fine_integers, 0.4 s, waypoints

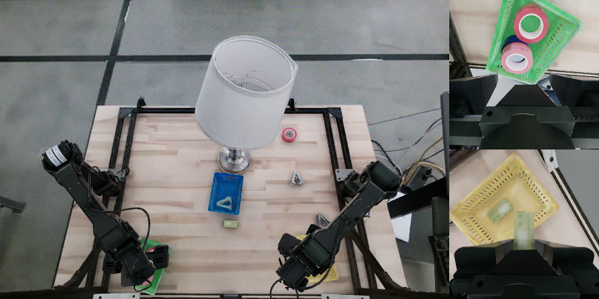R -259 -236 119, -6 -16 -99, -85 53 -3, 25. L -286 277 114, -33 -3 -94, 10 -99 -1, 78. Camera -311 9 1052, 42 1 -91, 1 -100 -1
-25919,-23595,11919,14537,-26293,1655,2479,-28586,27733,11406,30836,1570,-5227,7793

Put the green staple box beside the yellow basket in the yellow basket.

-26204,-27005,11641,14686,-27218,996,0,-28584,27736,11394,30838,1587,-5198,7850
